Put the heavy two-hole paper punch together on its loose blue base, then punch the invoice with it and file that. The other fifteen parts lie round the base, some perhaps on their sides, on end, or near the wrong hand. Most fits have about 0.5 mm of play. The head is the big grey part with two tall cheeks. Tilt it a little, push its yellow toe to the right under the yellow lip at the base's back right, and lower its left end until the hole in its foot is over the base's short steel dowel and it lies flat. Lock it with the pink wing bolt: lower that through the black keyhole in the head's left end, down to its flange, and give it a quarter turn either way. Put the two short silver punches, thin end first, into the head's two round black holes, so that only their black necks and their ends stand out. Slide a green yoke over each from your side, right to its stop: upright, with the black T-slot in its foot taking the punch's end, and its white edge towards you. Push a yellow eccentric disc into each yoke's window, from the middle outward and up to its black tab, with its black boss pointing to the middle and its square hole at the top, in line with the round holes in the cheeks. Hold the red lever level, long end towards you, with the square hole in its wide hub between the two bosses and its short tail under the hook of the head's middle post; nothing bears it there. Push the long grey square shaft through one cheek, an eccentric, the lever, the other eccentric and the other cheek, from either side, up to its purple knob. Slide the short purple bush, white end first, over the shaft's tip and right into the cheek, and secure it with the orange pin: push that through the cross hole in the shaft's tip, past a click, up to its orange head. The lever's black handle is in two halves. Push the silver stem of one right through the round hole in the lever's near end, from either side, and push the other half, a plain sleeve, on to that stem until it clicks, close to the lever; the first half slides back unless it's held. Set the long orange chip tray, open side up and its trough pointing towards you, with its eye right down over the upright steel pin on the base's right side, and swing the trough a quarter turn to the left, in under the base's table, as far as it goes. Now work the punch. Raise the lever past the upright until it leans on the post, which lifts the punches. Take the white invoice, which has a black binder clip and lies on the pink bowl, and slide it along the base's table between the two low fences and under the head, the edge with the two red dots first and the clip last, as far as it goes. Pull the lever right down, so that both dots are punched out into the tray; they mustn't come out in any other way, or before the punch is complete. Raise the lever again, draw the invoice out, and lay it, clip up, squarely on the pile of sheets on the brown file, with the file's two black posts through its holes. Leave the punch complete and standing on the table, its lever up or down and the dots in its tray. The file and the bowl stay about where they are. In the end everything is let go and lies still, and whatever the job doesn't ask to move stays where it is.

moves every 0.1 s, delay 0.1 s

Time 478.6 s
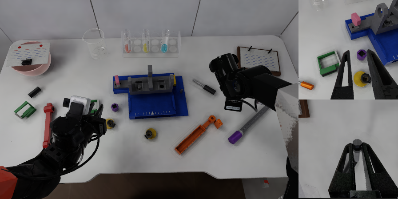C563 R572660334540583540492546412010 L462643317522535591597501476020

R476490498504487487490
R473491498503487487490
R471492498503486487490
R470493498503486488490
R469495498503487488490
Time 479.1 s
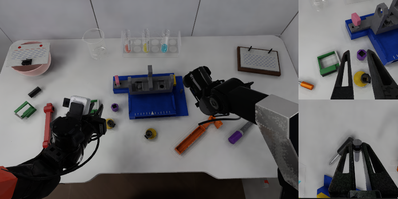C563 R560657332547570554523549416010 L462643317522535591597501476020

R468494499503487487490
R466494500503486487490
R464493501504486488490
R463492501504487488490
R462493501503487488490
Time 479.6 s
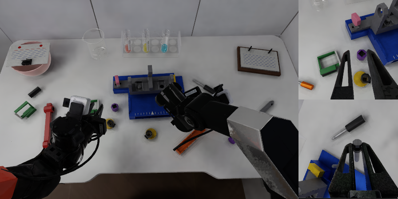C563 R545655330548555568553544428010 L462643317522535591597501476020

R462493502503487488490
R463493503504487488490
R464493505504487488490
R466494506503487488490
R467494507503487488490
